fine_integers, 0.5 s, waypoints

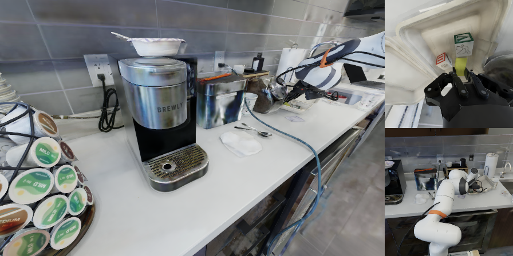R 795 -402 31, 54 -9 -84, 18 98 1, 29. Camera 328 606 370, 73 -47 -50, -54 -84 1
79466,-40240,3127,2368,25574,-629,2943

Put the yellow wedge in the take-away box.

79671,-40817,2563,2652,25576,-797,0
